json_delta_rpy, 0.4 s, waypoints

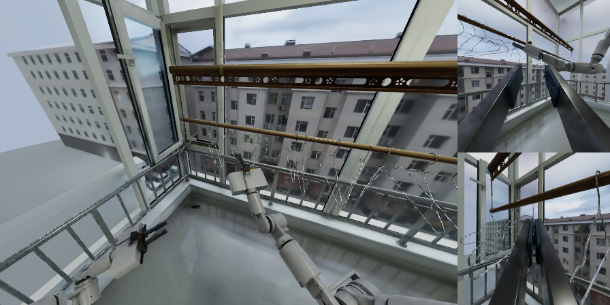R 672 -54 152, 87 24 42, 27 -96 1, 3. L 418 257 -30, 35 -86 38, -93 -38 0, 29. Base. Camera 49 -1 509, 88 0 -47, 0 -100 0

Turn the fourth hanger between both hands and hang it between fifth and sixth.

{"right": {"position": {"x": -28.7, "y": -8.3, "z": -34.2}, "rotation": {"roll": -2.2, "pitch": 9.2, "yaw": -0.5}, "grip": 0.00}, "left": {"position": {"x": -36.2, "y": -6.0, "z": 1.5}, "rotation": {"roll": 1.2, "pitch": 0.5, "yaw": -19.1}, "grip": 0.30}}
